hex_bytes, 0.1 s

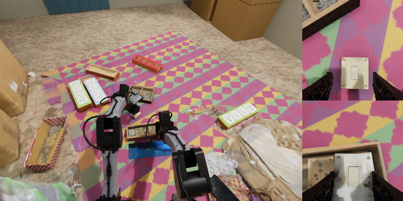R 80 792 472, 1 77 63, 100 -4 2, 51. L -107 810 614, 31 87 37, 72 3 -69, 57. Camera 881, 0 76 65, 100 0 0

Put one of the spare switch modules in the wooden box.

7E37F081681F7FE7F27FF7F68058027F87FE7FD659
